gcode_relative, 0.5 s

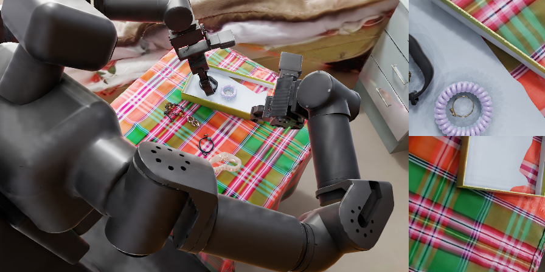R 464 -203 141, 34 16 -93, 43 -90 0, 63. L 536 84 15, 20 -17 -97, -64 -77 0, 60. Camera -86 -389 990, 40 32 -86, 62 -79 0

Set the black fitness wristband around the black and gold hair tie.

T1 G91 G1 X0.0 Y0.0 Z0.0 A0.0 B0.0 C0.0 S62.6
T2 G91 G1 X0.3 Y0.7 Z-2.8 A0.0 B0.0 C0.3 S74.8
